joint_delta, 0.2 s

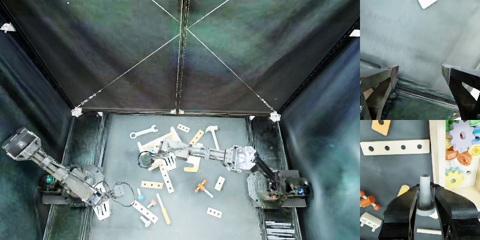R joints -12 37 -34 0 86 -33, 110 44 120, 1 0 -100, 93 37 1, 13. L joints -34 -33 54 0 60 -58, -107 314 110, -7 -12 -99, -91 -40 11, 59. Camera -225 26 1227, 45 -3 -89, 1 -100 4

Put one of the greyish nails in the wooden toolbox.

R457565382502553428487
